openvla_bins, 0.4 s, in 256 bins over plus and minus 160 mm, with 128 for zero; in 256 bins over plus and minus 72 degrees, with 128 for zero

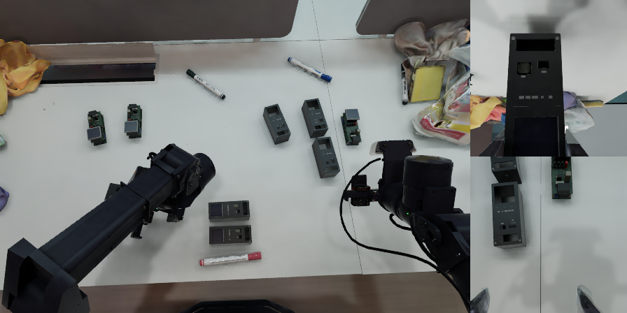R 288 51 645, -2 -23 97, 100 -4 1, 61. L -236 86 669, -74 12 66, -17 92 -36, 39. Camera 756, 1 -38 -93

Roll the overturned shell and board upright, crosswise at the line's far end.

128 128 128 128 128 128 179 201 112 110 140 166 160 0
